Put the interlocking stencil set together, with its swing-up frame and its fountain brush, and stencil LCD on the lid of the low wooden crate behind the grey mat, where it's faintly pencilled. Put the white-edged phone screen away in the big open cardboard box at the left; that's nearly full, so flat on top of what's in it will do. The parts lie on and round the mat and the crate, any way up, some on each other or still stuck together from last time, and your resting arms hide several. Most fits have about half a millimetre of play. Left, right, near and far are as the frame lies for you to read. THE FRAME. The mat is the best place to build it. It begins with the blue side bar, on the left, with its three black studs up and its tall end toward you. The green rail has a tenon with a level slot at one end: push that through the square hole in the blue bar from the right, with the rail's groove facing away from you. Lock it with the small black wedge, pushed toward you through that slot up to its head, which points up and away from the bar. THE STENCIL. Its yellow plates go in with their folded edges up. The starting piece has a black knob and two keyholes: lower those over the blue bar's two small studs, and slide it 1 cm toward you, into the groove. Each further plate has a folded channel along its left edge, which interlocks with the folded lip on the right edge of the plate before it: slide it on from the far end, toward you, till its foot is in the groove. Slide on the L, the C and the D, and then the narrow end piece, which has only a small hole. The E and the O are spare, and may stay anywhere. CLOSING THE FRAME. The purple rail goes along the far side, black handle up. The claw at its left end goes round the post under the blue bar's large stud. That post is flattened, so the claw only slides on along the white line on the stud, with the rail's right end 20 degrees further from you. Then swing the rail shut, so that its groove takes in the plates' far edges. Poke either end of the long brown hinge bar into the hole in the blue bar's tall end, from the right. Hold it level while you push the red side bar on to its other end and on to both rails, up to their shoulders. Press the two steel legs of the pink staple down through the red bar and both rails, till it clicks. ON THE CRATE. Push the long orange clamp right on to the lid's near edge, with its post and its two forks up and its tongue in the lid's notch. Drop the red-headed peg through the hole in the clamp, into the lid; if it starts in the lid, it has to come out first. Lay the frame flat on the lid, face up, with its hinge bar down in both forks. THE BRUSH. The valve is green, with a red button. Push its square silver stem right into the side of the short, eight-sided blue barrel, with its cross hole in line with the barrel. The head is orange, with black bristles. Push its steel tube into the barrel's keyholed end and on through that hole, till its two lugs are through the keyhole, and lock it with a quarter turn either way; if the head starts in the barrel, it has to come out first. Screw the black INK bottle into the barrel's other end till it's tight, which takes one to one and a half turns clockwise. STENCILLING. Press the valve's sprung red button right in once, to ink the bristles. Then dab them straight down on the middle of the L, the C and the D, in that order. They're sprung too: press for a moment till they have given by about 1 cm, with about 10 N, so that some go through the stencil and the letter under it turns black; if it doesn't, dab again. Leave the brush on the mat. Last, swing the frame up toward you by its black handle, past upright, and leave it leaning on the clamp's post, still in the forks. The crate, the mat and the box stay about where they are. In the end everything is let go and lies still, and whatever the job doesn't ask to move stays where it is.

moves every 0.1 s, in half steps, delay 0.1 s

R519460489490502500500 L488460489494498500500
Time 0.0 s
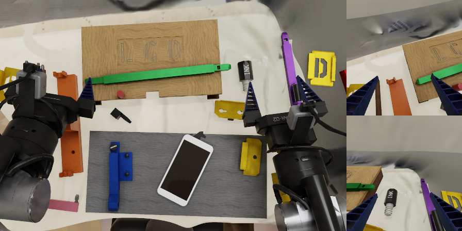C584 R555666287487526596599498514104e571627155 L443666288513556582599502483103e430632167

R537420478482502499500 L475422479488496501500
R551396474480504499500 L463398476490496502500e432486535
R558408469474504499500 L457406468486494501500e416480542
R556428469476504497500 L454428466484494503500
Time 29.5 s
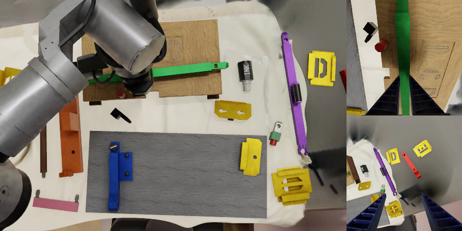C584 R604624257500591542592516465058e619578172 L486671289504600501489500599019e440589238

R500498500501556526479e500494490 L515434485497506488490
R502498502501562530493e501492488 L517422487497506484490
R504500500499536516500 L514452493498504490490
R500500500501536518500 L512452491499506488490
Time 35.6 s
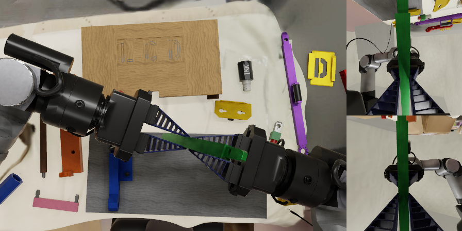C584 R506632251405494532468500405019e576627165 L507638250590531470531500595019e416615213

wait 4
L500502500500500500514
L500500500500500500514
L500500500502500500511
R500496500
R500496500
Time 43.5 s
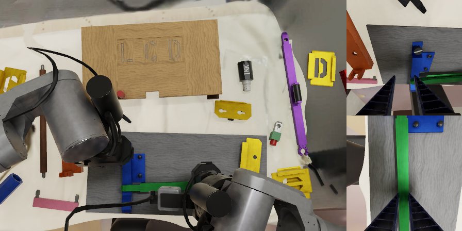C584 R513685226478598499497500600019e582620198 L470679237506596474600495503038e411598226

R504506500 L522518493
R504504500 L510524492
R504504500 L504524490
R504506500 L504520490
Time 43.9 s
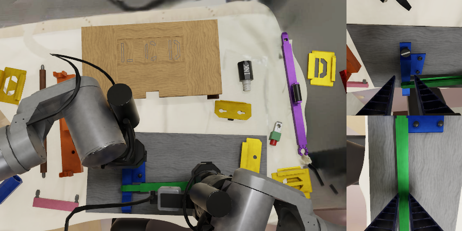C584 R513685226478598499497500600019e582620198 L473683236506596474600495503038e415600227

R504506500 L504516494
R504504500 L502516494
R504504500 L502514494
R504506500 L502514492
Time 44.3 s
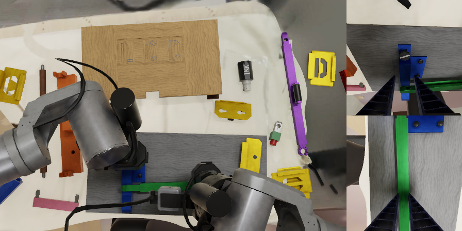C584 R513685226478598499497500600019e582620198 L474686235506596474600495503038e416601226

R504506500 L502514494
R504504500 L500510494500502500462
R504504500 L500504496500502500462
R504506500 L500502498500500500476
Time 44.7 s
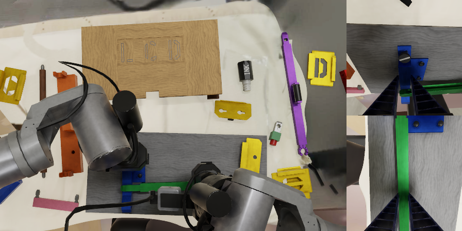C584 R513685226478598499497500600019e582620198 L474687235505596474600495503021e416602226

R504506500 L500502498500500500481
R504504500 L500502498500500500481
R504506500 L500502496500500500480
R504506500
R504504500
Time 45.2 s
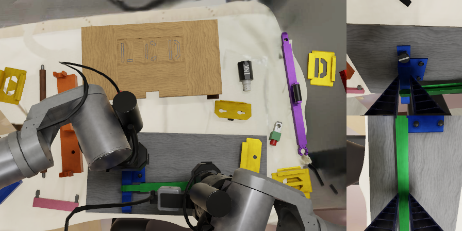C584 R513685226478598499497500600019e581620198 L474688235505597475600495503021e416602225

R504504500
R504504500
R504504500
R504504500
R504504500
R504504500
R504504500
R504504500
R498506496500500494507
R494508494501500488500
R494508494498500490500
R490506494e493490528
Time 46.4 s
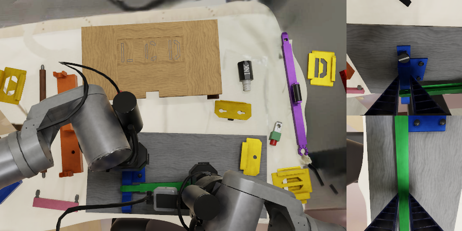C584 R513686226483598500497500600019e579621200 L474688235505597475600495503021e416602225

R488504495e499486530
R492504498
R490504498
R486504497
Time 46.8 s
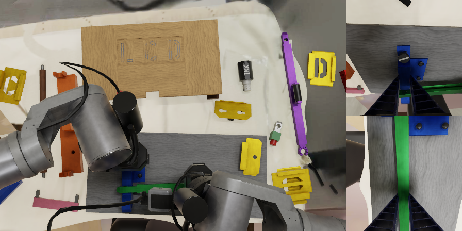C584 R511686225484599499497500600019e578619204 L474688235505597475600495503021e416602225

R488504497e497490522
R488504499e497486526
R488504501
R488504499
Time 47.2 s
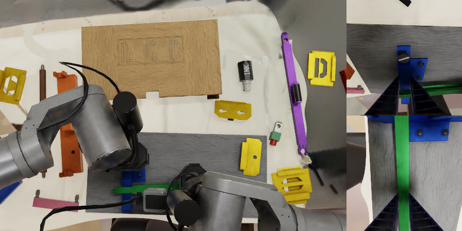C584 R508686225484599499497501600019e577618207 L474688235505597475600495503021e416602225

R494502500
R496502500e502494508
R496502498e502494508
R498502500
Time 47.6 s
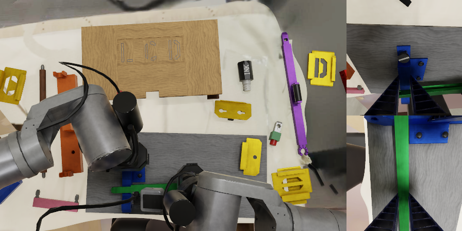C584 R507687225484599499497501600019e576618208 L474688235505597475600495503021e416602225

hold
R496502500
R496502500
hold
R498502498500500500514
R498502498500500500507
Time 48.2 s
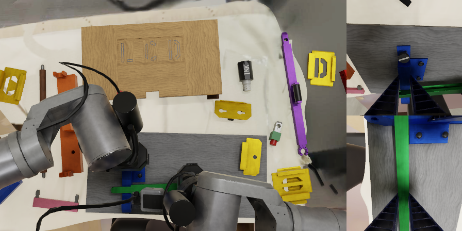C584 R507687225484599499497501600024e576617208 L474688235505597475600495503021e416602225

hold
hold
hold
hold
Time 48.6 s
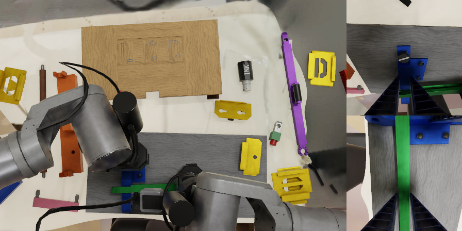C584 R507687225484599499497501600026e577617208 L474688235505597475600495503021e416602225

hold
R500496500499500514500
R498490500501500528500
R504492500501500516474
R502496498500500504474
R498496500500500502482
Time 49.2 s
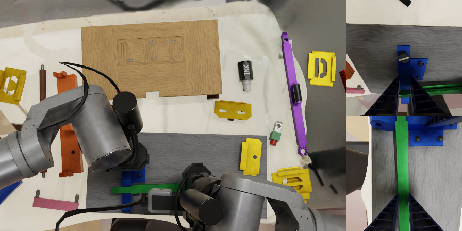C584 R507686225473596499497500600019e583616205 L474688235505597475600495503021e416602225

R498496500500500502482
R498498500500498500482
hold
hold
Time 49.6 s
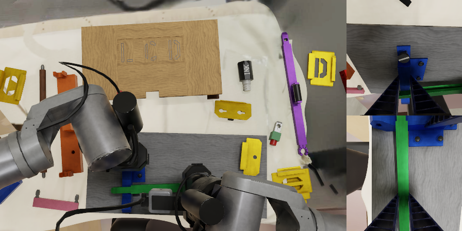C584 R507686225473596499497500600019e583616205 L474688235505597475600495503021e416602225

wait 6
R502488500
R506476500500502498490
R520476505500506492490 L488500499
R536482508501506486490 L476496501
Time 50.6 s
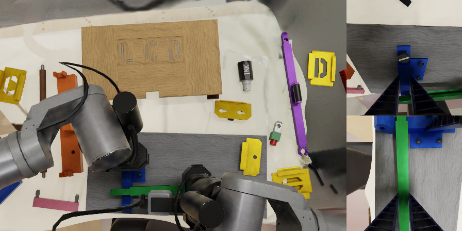C584 R508683225474597499497501600019e583616206 L474688235506597475600495503021e416602225

R524490507500504490490 L464498504500502500490
R510496506 L464498506
R504500502e507484516 L478498505
R506500502e509482518 L486502505
